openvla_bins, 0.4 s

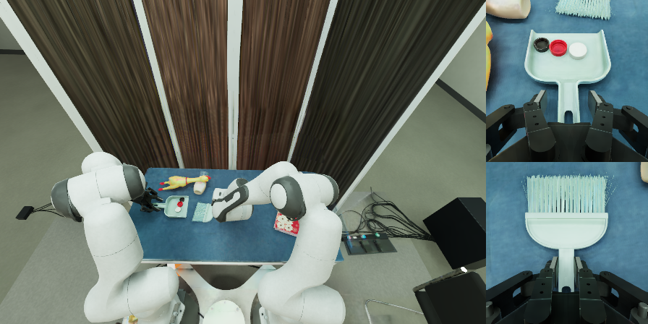R -136 282 1156, -42 57 71, 12 -74 66, 19. L -469 237 1160, 62 49 61, 5 75 -65, 51. Camera 1082, 3 -66 -75

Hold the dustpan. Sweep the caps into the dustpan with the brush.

129 126 127 128 128 128 118 129 113 110 128 128 128 154
